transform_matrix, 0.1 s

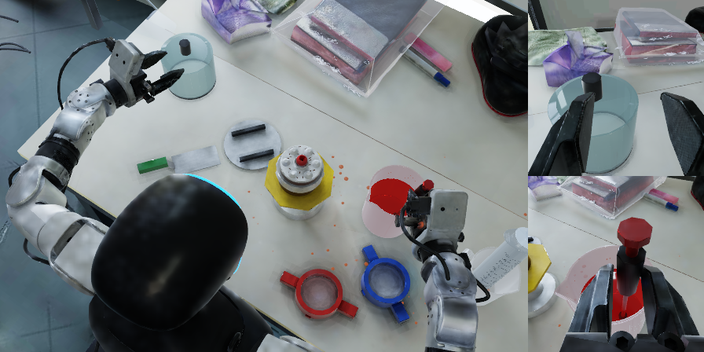R 352 -184 153, 81 49 -34, 49 -87 -7, 17. L 384 312 131, 94 -31 -15, -31 -95 -2, 45. Camera -79 -151 927, 39 22 -89, 50 -87 0
right matrix: 0.327 0.494 0.805 0.352 0.110 -0.866 0.487 -0.184 0.939 -0.071 -0.338 0.153; gripper: 0.017
left matrix: 0.138 -0.313 0.940 0.384 -0.068 -0.949 -0.306 0.312 0.988 -0.022 -0.152 0.131; gripper: 0.045

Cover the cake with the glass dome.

right matrix: 0.313 0.496 0.810 0.347 0.093 -0.865 0.494 -0.190 0.945 -0.079 -0.317 0.143; gripper: 0.000
left matrix: 0.236 -0.093 0.967 0.392 -0.024 -0.996 -0.090 0.325 0.971 -0.002 -0.237 0.125; gripper: 0.050
